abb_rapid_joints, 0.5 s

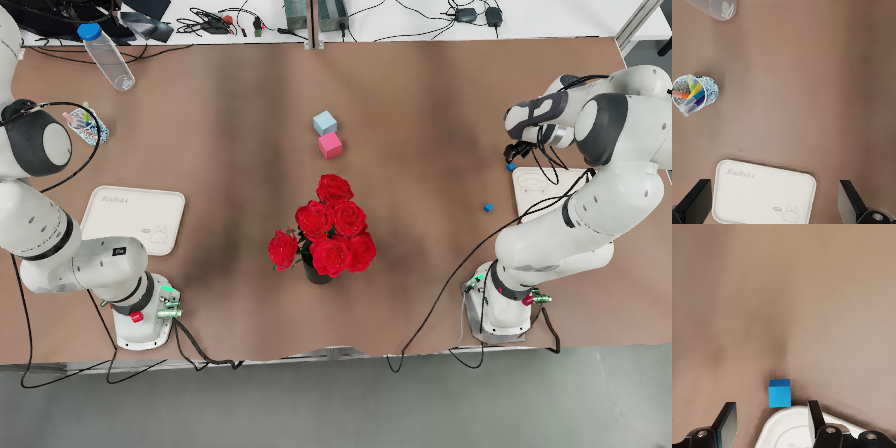R joints -2 3 -15 -151 0 154 -37, 406 -647 68, -1 -1 -100, 36 -93 0, 54. L joints 6 5 -8 -80 3 84 -3, 569 531 486, -3 5 -100, 3 -100 -5, 89. Camera -283 -9 1227, 38 -3 -93, -4 -100 1
T_ROB_R: MoveAbsJ [-1.6,2.7,-15.0,-151.5,0.4,153.9,-37.2], vmax, fine, tool0;
T_ROB_R: g_MoveTo 54.4;
T_ROB_L: MoveAbsJ [6.3,5.3,-8.3,-80.0,3.0,83.8,-3.0], vmax, fine, tool0;
T_ROB_L: g_MoveTo 88.8;

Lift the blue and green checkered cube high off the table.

T_ROB_R: MoveAbsJ [-1.9,3.6,-15.0,-151.7,1.8,155.5,-39.1], vmax, fine, tool0;
T_ROB_R: g_MoveTo 54.9;
